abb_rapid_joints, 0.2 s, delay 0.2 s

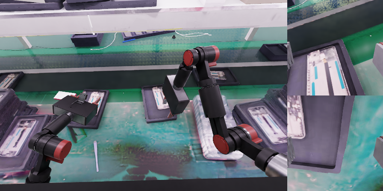R joints 149 -109 -96 -67 2 123 98, 474 -101 90, 5 13 -99, -98 -20 -7, 70. L joints -76 -96 123 -134 26 59 4, 533 263 129, 90 -20 -39, -30 -93 -21, 70. Torso joints 485. Base. Head 0 50. Camera 106 1 628, 65 1 -76, -2 -100 -3
T_ROB_R: MoveAbsJ [149.1,-108.7,-95.7,-67.0,2.3,122.9,98.1], vmax, fine, tool0;
T_ROB_R: g_MoveTo 70.0;
T_ROB_L: MoveAbsJ [-76.3,-96.5,123.2,-134.5,26.3,58.7,3.9], vmax, fine, tool0;
T_ROB_L: g_MoveTo 70.0;
Set_torso [485.0];
Set_base [0.0,0.0,0.0];
Set_head [0.0,49.9];

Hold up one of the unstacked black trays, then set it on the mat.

T_ROB_R: MoveAbsJ [152.5,-112.9,-99.7,-55.3,-1.5,120.3,107.6], vmax, fine, tool0;
Set_base [-0.1,0.0,0.0];
